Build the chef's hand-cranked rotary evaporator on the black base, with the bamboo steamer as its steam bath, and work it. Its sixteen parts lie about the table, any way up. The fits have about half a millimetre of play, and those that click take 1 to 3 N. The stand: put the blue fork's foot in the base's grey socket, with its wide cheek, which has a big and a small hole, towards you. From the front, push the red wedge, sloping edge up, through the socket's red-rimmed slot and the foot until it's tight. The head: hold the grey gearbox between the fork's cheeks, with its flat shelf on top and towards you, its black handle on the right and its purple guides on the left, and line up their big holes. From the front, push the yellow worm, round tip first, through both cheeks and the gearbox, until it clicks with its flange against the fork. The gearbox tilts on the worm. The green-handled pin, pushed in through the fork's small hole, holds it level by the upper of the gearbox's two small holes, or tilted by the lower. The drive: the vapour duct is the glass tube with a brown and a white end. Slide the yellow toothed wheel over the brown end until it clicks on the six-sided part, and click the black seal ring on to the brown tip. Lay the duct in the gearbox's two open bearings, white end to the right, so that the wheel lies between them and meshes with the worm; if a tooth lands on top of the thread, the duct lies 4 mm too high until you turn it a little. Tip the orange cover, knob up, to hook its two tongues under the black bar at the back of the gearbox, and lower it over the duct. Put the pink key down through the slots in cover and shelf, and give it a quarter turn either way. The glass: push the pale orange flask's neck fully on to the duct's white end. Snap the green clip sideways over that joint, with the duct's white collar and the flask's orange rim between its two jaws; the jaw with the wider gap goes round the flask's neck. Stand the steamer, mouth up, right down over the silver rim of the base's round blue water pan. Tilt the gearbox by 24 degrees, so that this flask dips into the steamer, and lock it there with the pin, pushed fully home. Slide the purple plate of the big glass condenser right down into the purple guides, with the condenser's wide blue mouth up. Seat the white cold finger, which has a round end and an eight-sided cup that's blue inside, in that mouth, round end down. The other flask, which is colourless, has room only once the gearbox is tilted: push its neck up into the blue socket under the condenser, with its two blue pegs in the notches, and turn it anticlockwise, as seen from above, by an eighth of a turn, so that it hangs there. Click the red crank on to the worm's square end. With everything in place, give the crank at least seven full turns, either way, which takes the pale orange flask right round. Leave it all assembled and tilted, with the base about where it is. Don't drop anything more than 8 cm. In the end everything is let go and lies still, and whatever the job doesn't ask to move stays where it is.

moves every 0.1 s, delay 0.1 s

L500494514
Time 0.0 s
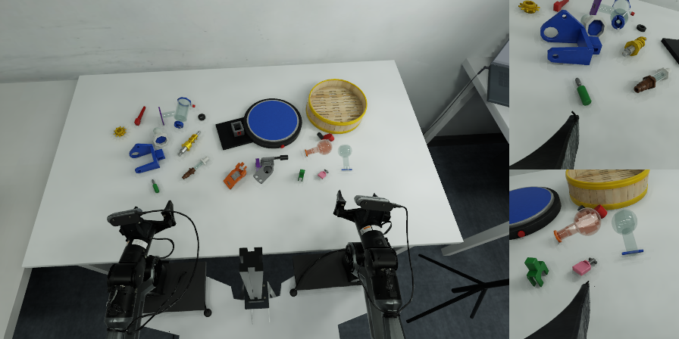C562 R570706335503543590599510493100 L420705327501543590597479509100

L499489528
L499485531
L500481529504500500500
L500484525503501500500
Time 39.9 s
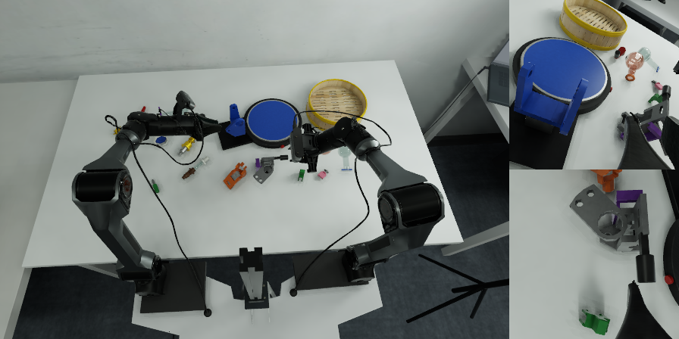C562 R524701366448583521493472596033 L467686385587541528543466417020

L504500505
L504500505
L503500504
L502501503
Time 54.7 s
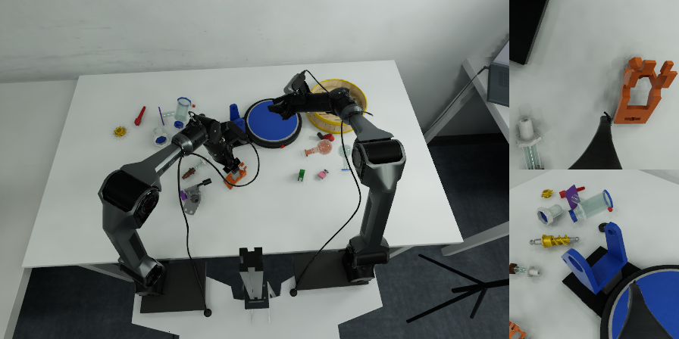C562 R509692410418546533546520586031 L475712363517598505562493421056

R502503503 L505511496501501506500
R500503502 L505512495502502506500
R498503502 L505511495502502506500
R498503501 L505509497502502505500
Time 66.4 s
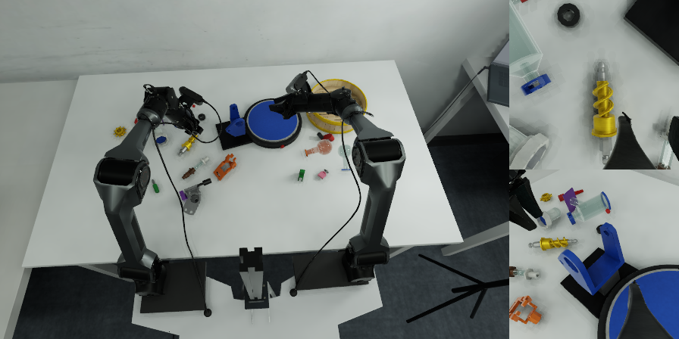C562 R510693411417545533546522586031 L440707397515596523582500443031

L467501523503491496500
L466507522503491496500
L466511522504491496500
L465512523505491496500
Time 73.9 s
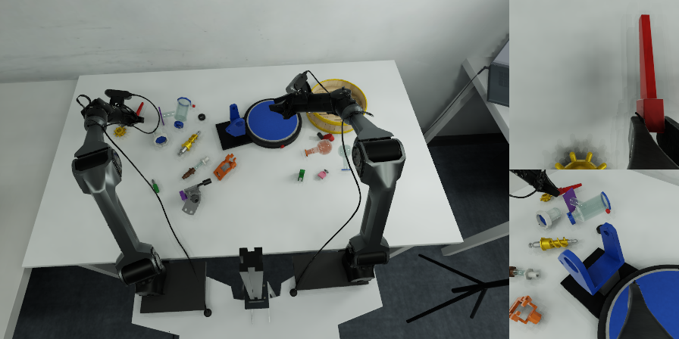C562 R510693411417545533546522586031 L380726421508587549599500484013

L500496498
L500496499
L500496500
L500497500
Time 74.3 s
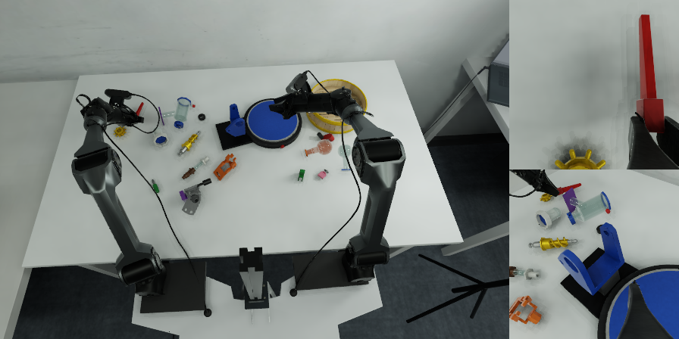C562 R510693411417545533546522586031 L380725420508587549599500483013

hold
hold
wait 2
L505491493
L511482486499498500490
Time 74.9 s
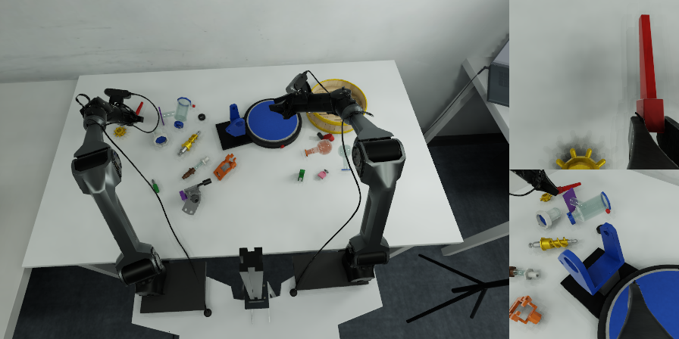C562 R510693411417545533546522586031 L380724420508587549599500483013

L519471473499496501490
L524465464499495501490
L526465457499494501490
L525466454500494502490
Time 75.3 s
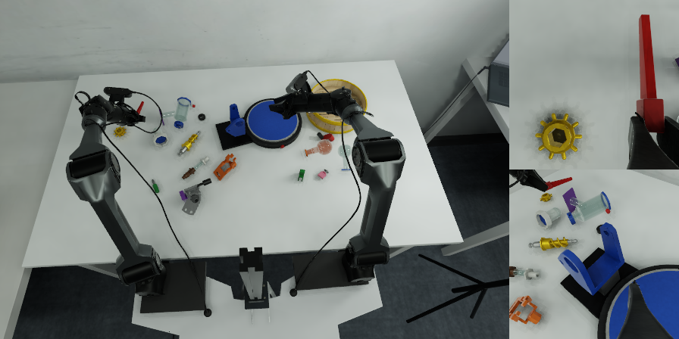C562 R510693411417545533546522586031 L387713411506588548599501487013

L521474456501494502490
L517480460501495501490
L515484464501495501490
L510471483505496502490
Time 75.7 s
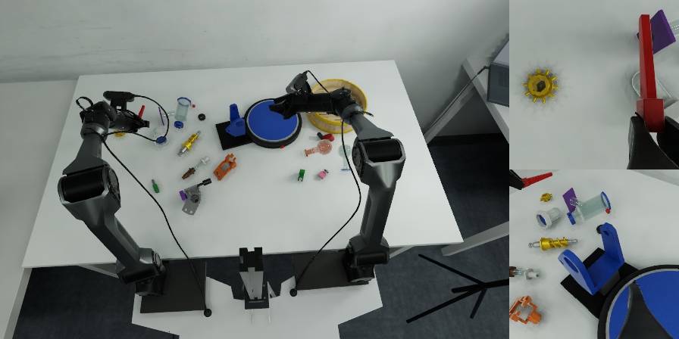C562 R510693411417545533546522586031 L396702395501588548600502493013

L506458502510496502490
L501447520513497502490
L499442530515497502490
L499441533515498502490
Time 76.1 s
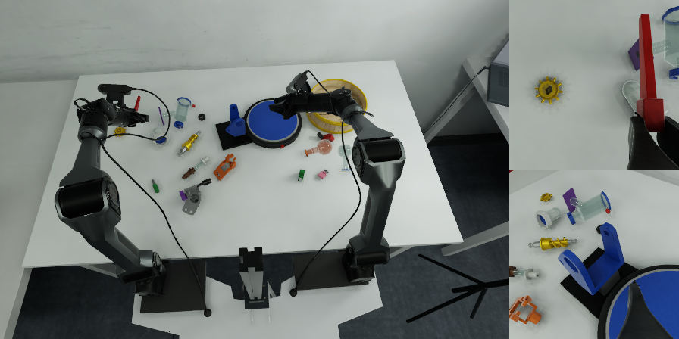C562 R510693411417545533546522586031 L397686399497580559600506497013

L499442532514498502490
L513454525510499499490
L527467519506499497490
L539491509500500495490
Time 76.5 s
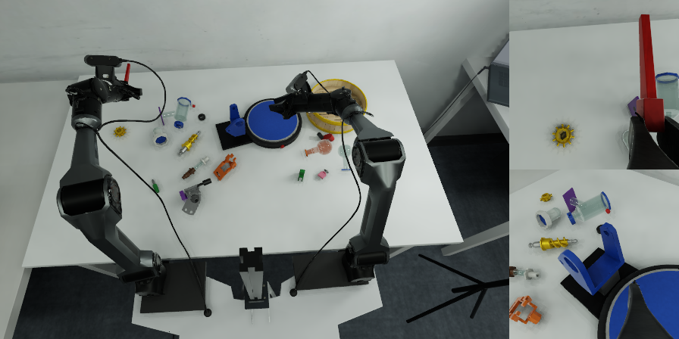C562 R510693411417545533546522586031 L398668408495571570600508500013

L542508502496501495490
L542518497493501495490
L527517498494501497490
L527519496494500497490
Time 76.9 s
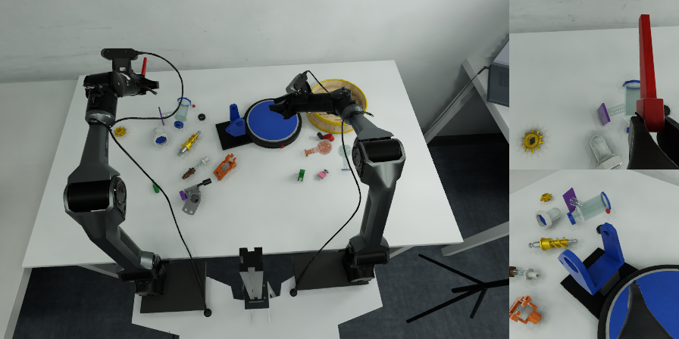C562 R510693411417545533546522586031 L414666409500572569600501498013

L530521494493500497490
L537523491492501496490
L527518493494501497490
L527517492494500498490
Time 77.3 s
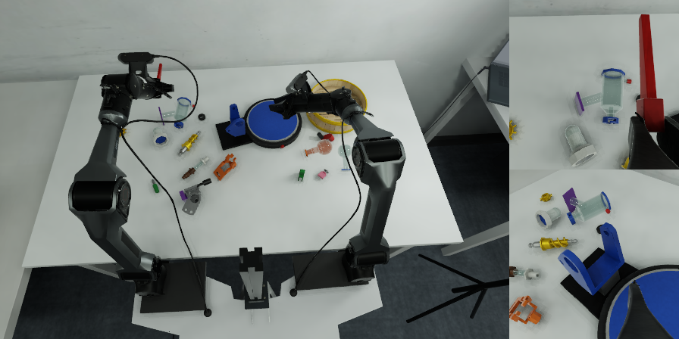C562 R510693411417545533546522586031 L424670407504576565600497497013

L530517490494500498490
L537519487493500498490
L526516490495500499490
L525515488495500499490
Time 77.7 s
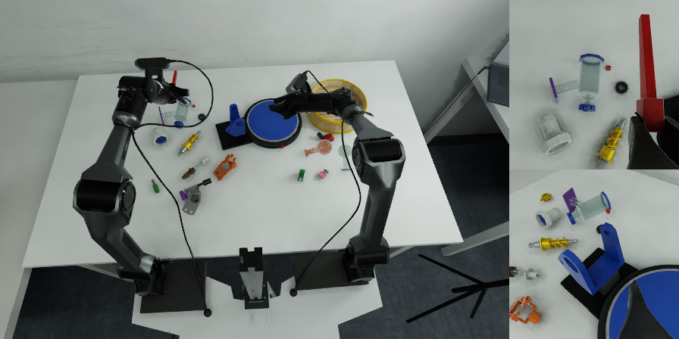C562 R510693411417545533546522586031 L435674404506579560600494497013

L527515486494500499490
L534516482493500498490
L525512486495500499490
L524513485495500500490
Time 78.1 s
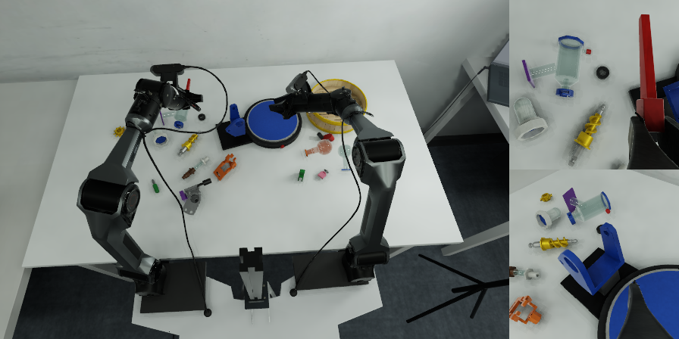C562 R510693411417545533546522586031 L445677399508583556600492497013

L526513482495500500490
L532515478494500500490
L523512484496499500490
L522512482496499500490
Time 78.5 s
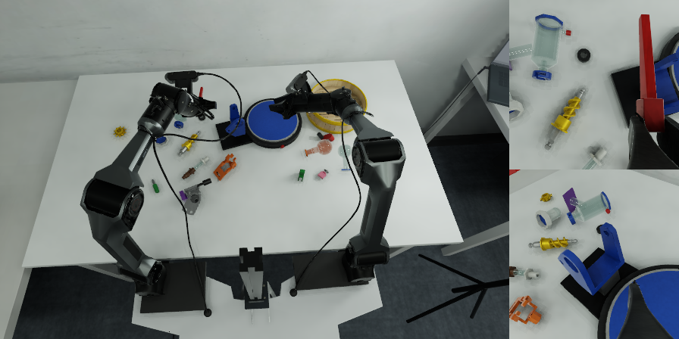C562 R510693411417545533546522586031 L454680394509585552600491498013

L524513479496499501490
L530515475495499501490
L521512482496500501490
L520512480496499501490
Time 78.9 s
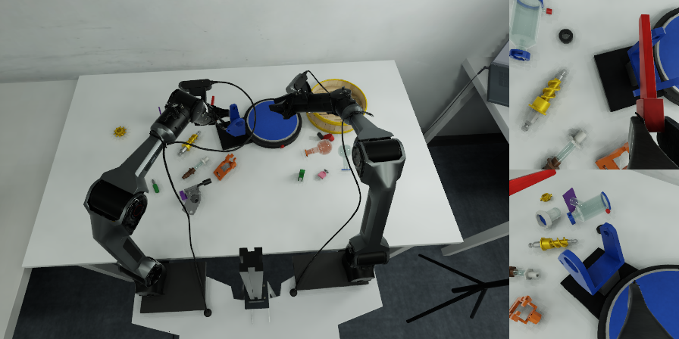C562 R510693411417545533546522586031 L463683387509587549600490499013

L522513477496499502490
L527515471495499502490
L518512479496499502490
L517511478497499502490
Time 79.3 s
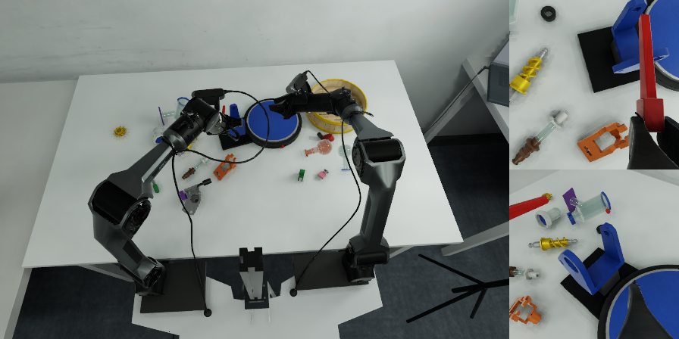C562 R510693411417545533546522586031 L471685381508589546600491500013

L518512474497499503490
L523514468497499503490
L516511477497499502490
L514510476498498502490
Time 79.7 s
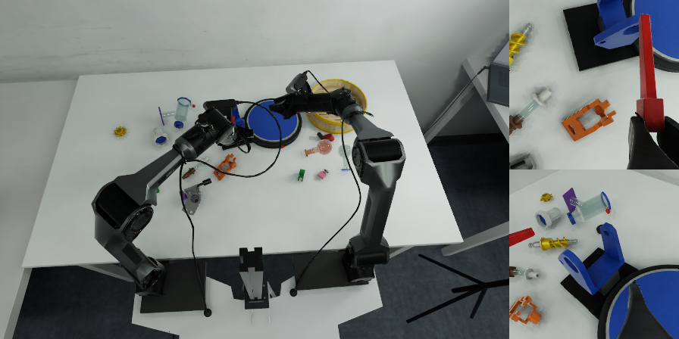C562 R510693411417545533546522586031 L479688372507590543600492501013

L515511472498498503490
L519513465498498504490
L513511475499499503490
L511510475500498503490
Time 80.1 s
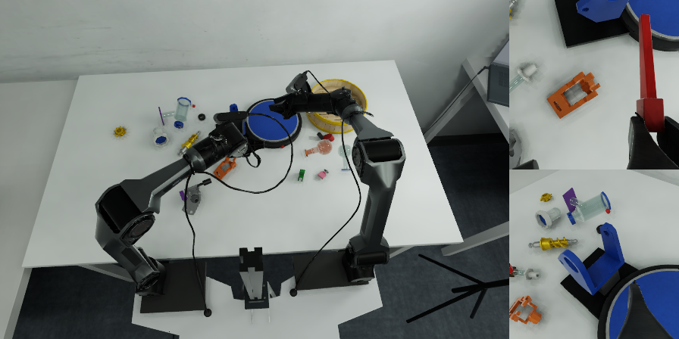C562 R510693411417545533546522586031 L485690364505591542600493502013

L512511471500498504490
L515512464500498504490
L509510474500498504490
L506521494502497504490
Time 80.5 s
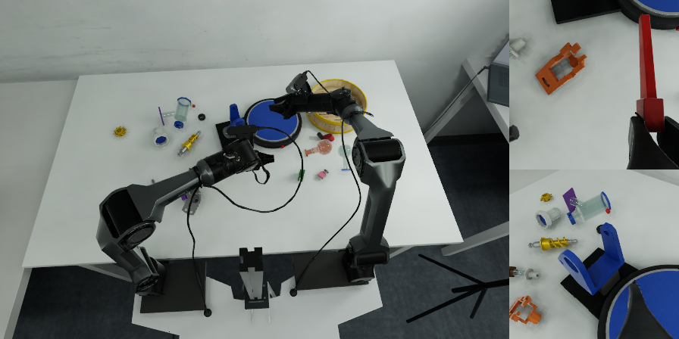C562 R510693411417545533546522586031 L492692353503591542600495504013

L505531511503495504490
L505533514503496504490
L503535521503497503490
L499534528502497502490
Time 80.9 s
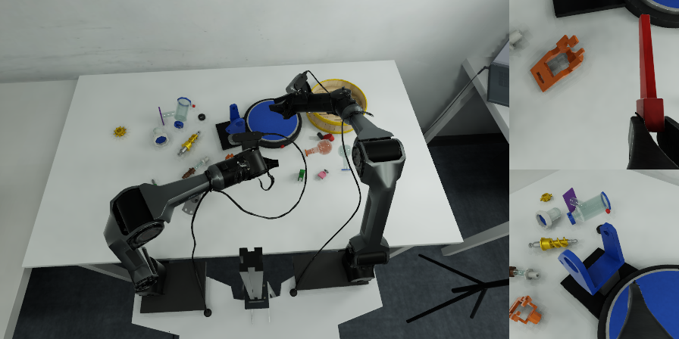C562 R510693411417545533546522586031 L493699356498589545600498509013

L496535534502497502490
L492538536502496503490
L491538535502497503490
L492535531502498502490
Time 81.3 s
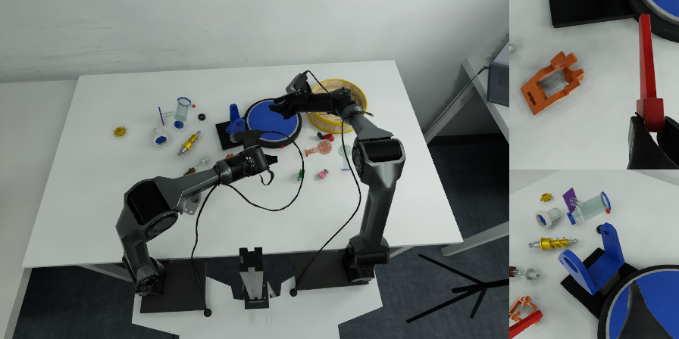C562 R510693411417545533546522586031 L492708365495589546599499513013

L491533529
L490531525500499501490
L490529522500499502490
L492522514
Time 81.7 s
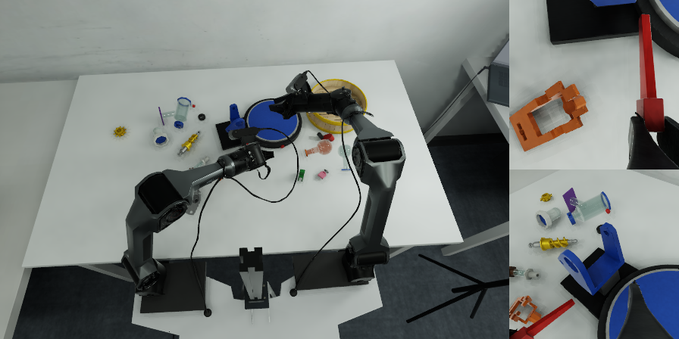C562 R510693411417545533546522586031 L489717374494588547599499515013

L493518512
L493516511
L494516511500500501490
L493515511
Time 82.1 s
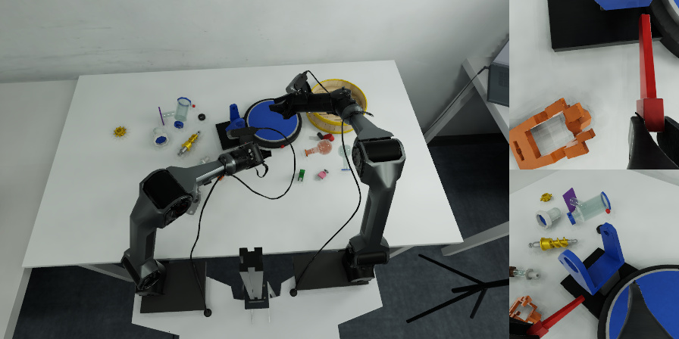C562 R510693411417545533546522586031 L488721377493588548599499516013

L494513508
L494510508
L494509508
L493509509
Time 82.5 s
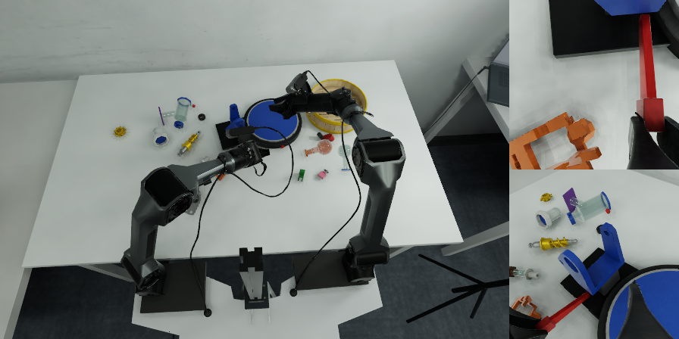C562 R510693411417545533546522586031 L486722379493588548599499516013

L493509510
L495508508
L497507506
L499506504
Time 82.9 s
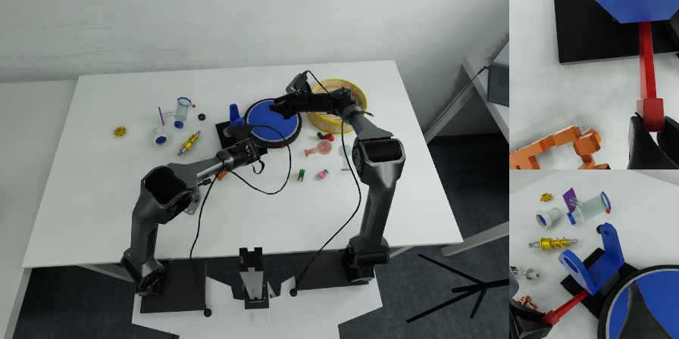C562 R510693411417545533546522586031 L485723381492588547599499517013

L499506503
L499506503
L498506503
L499505502
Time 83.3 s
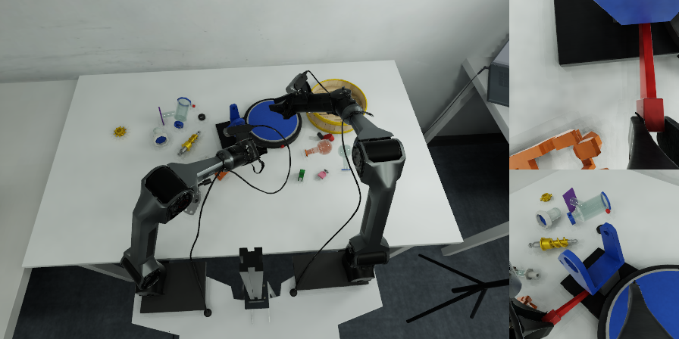C562 R510693411417545533546522586031 L485724381492588547599500516013

L499502501
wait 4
L507500490499503500490
L514500481498508500490
L520500470496512501490
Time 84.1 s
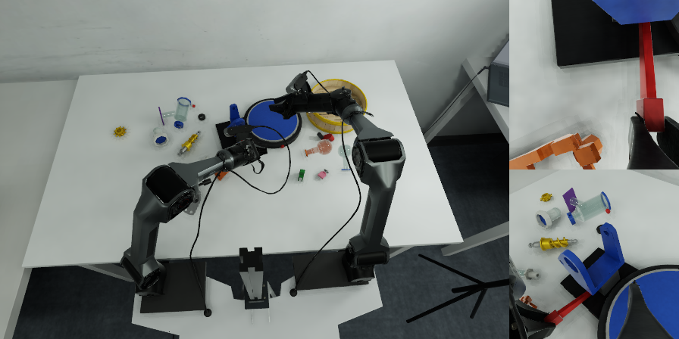C562 R510693411417545533546522586031 L485725380493588547599501514013

L526499461495515500490
L525498461495514500490
L524498460495515500490
L522498458495515500490
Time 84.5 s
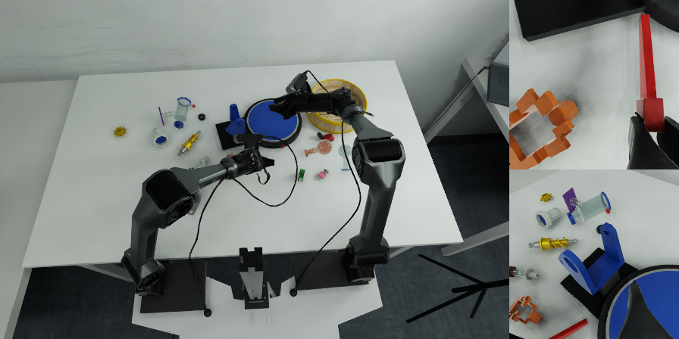C562 R510693411417545533546522586031 L493725370499590544600502497013

L520497460496514499490
L520497459496514499490
L519497457496515499490
L516498461496513500490
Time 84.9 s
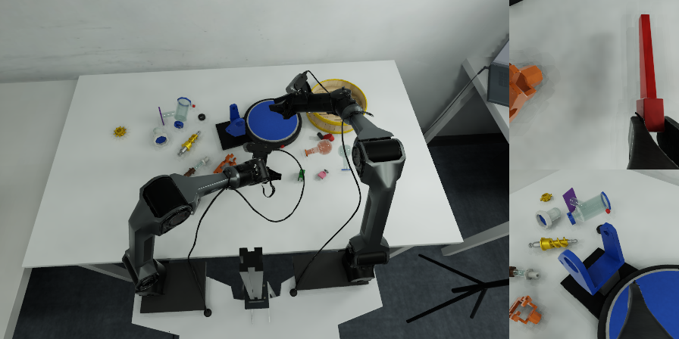C562 R510693411417545533546522586031 L498724360505591540598502483013

L516498459496514500490
L515498458495514500490
L511498464496512500490
L509500467496511499490
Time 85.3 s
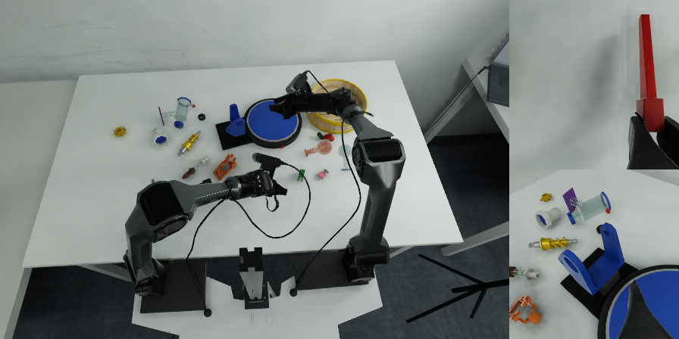C562 R510693411417545533546522586031 L504724347511593535594502466013

L508502471497509499490
L507502472497508499490
L506501479498506499490
L504504485498504499490
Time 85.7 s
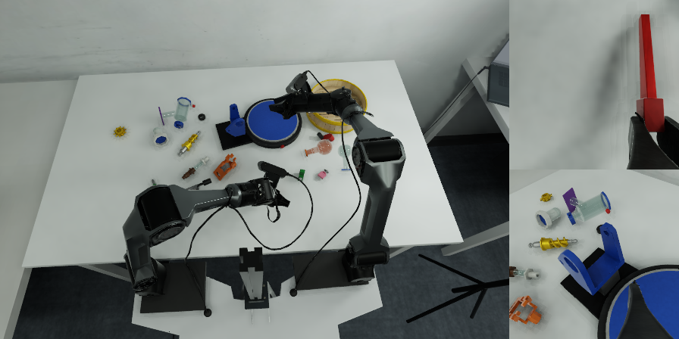C562 R510693411417545533546522586031 L506725340514594532590501457013

L503506488498502499490
L502508489498502499490
L502508489
L501509491
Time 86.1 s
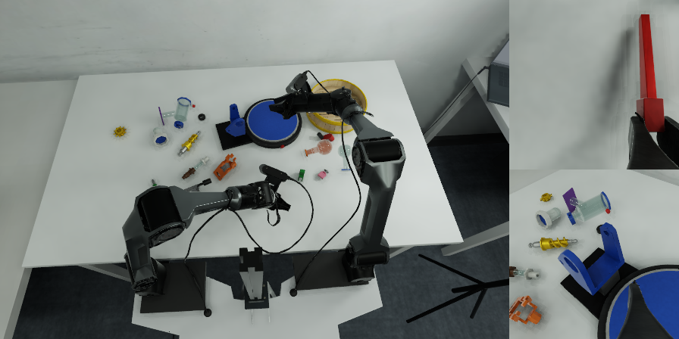C562 R510693411417545533546522586031 L507726339515594531589500455013

L501511492
L501512493
L500511493
L499509493
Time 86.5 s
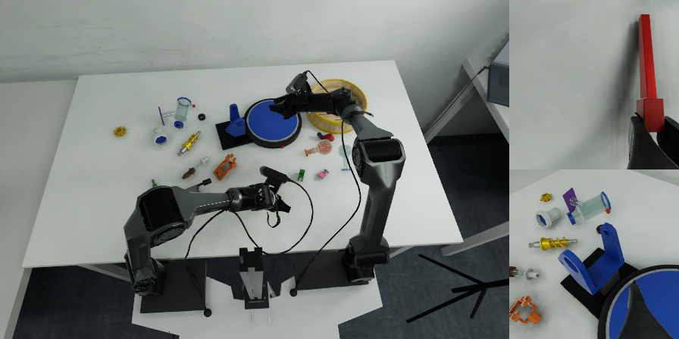C562 R510693411417545533546522586031 L508728339517594531589499455013

L498509493
L498508493
L498508493
L497508493
L497508493
L497508493
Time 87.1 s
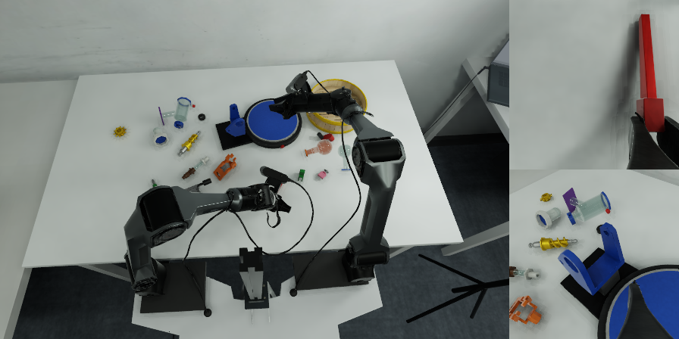C562 R510693411417545533546522586031 L508728339517593531589499455013

L497507494
L497507494
L497506496
L497505496
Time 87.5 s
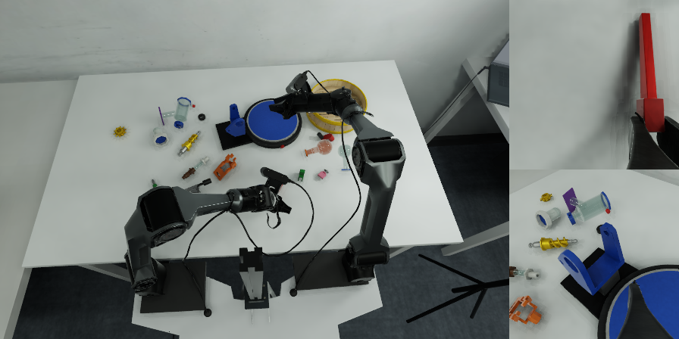C562 R510693411417545533546522586031 L508728338517593531589499454013

L497503498
L497501499
L498501500
hold
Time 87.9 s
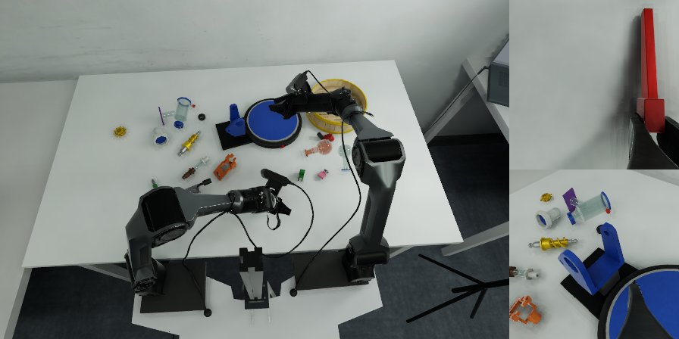C562 R510693411417545533546522586031 L508729337517594530589499454013

hold
L499500500500500500517
L499499500500500500517
L500498501501500500514
L506490505502501498500
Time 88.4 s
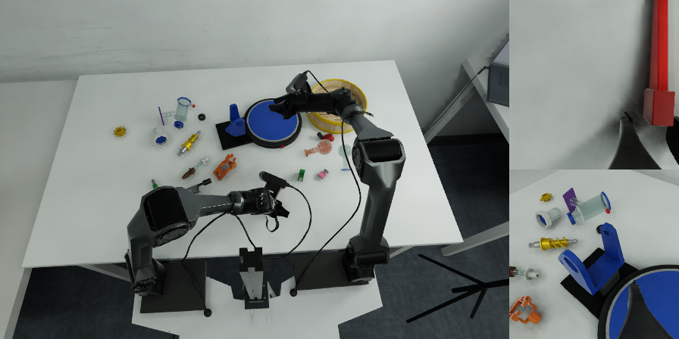C562 R510693411417545533546522586031 L506732336514595528589500455029

L506491505502501498500
L506492504502501498500
L505493504502500497500
L503489501
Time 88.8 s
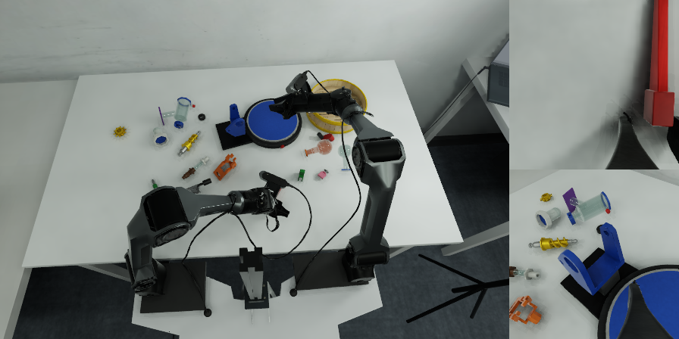C562 R510693411417545533546522586031 L506731336514595529589501455029

L502486499
L499477495
L496470492
L496477493
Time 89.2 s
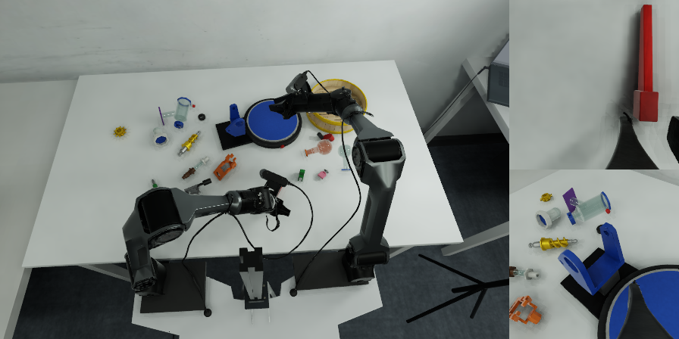C562 R510693411417545533546522586031 L507725336516594531589500454029

L498487495
L499496498
hold
hold
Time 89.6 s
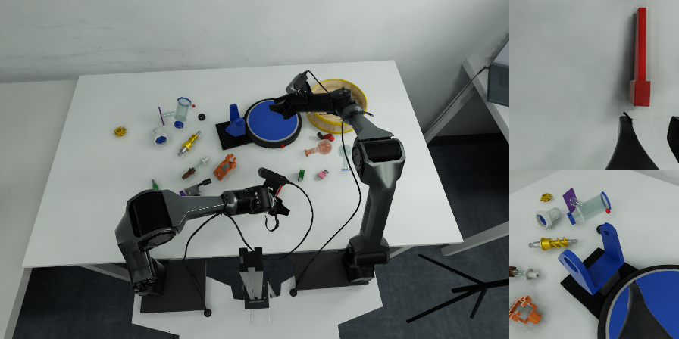C562 R510693411417545533546522586031 L506722334516594530589500455029

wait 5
R500499500500500500491 L490498508496500501500
R500500500500500500491 L481496516492500501500
R500500500500500500495 L473491524488501499500
L469486526486502496500
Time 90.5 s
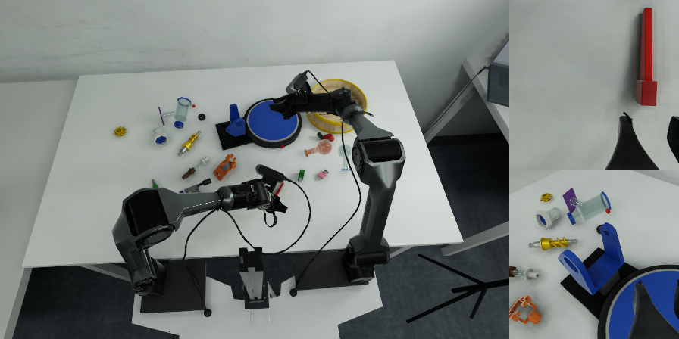C562 R510693411417545533546522586023 L503721337516595525589498454029

L474486522487503495500
L478480521488505490500
L480476522489506486500
L486480516492505488500
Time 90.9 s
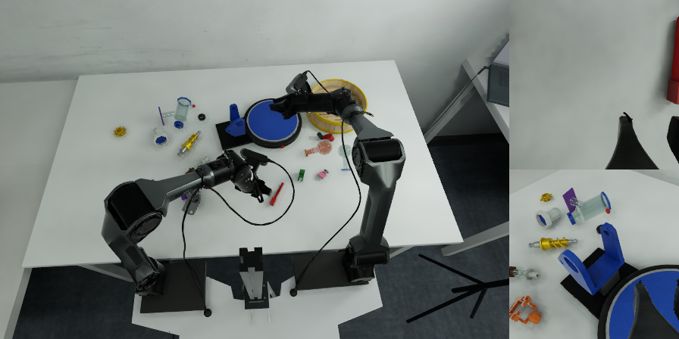C562 R510693411417545533546522586023 L492714345525596508586481453029

L489477518495506486500
L490473519497506483500
L493477515499505486500
R494504493500497497500 L493474518502505484500
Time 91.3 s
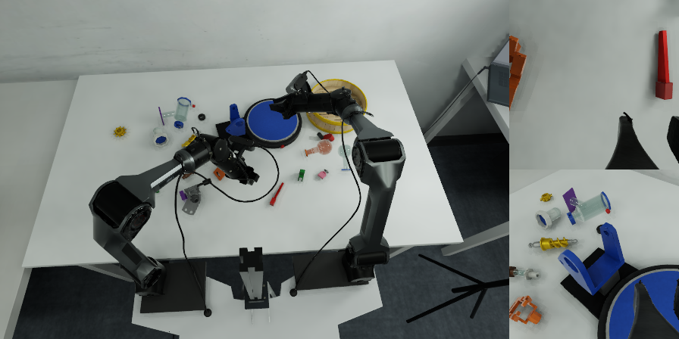C562 R510693411417545533546522586023 L488707351542591503579466448029

R488507486500494495500 L492471520503505483500
R488507486500494495500 L493476517503504486500
R484511477501490492500 L492473518506503486500
R482514469501487489500 L491470519508503485500
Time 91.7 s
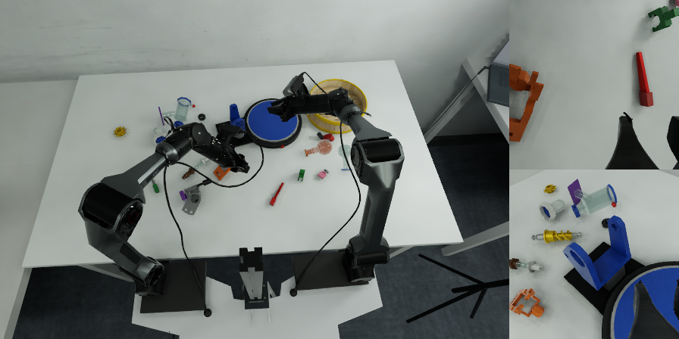C562 R507695408417548529543520588023 L486699356555583505570456444029

R484513471502488489500 L492474516507503487500
R484513468502487488500 L491473519508503486500
R484514465503485487500 L489470521510503485500
R488511472503488489500 L492475516509502488500
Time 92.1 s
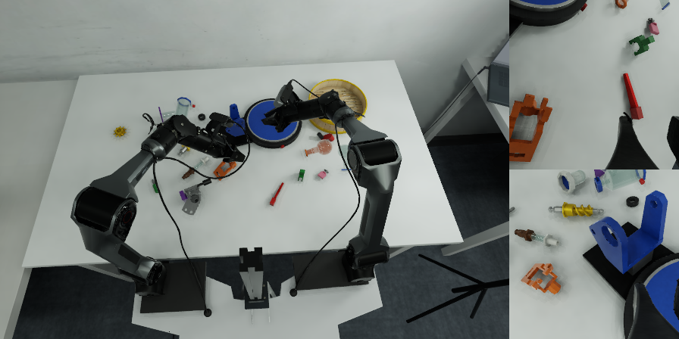C562 R502700398421558518532514594023 L483690362568573510561452437029

R488513469503486488500 L490481522511503487500
R488514465503484487500 L488487528512504486500
R492511472503488490500 L490492522509504489500
R493512469503487489500 L488499526509503490500
